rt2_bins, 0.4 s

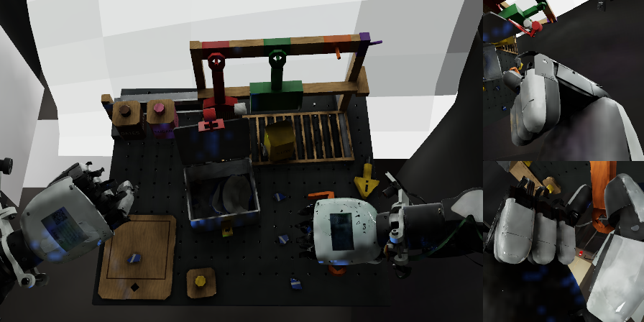R 338 -155 100, -46 9 -88, -12 -99 -4, 16, tips 52 99 72, 53 58 77, 28 80 14, 41 79 -2, 54 79 -14. L 396 179 223, 26 -45 -85, 26 -82 51, 36, tips 39 -104 75, 39 -43 77, 23 -73 15, 37 -72 0, 53 -72 -12. Camera 147 -12 851, 43 0 -90, -4 -100 -2

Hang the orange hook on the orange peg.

0 135 130 147 130 164 113 255 128 128 128 128 128 128 128 128 128 128 128 128 128 128 128 125 90 126 136 88 120 168 128 128 128 128 128 128 128 128 128 128 128 128 128 128 128
